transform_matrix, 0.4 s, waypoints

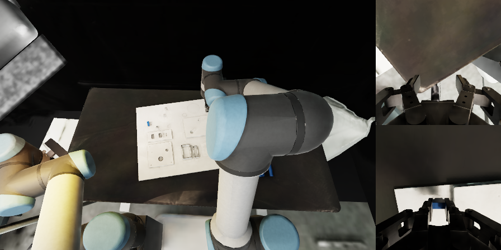R 562 -73 50, 0 0 -100, -100 -9 0, 19. L 180 469 143, 0 0 -100, -58 -81 0, 58. Camera -16 2 894, 49 2 -87, 2 -100 -2
right matrix: 0.088 -0.996 -0.004 0.562 -0.996 -0.088 -0.002 -0.073 0.002 0.004 -1.000 0.050; gripper: 0.019
left matrix: 0.813 -0.582 0.001 0.180 -0.582 -0.813 -0.003 0.469 0.003 0.002 -1.000 0.143; gripper: 0.058

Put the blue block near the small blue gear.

right matrix: 0.061 -0.998 -0.003 0.509 -0.998 -0.061 -0.002 -0.146 0.002 0.003 -1.000 0.093; gripper: 0.000
left matrix: 0.813 -0.582 0.000 0.180 -0.582 -0.813 -0.004 0.469 0.002 0.003 -1.000 0.143
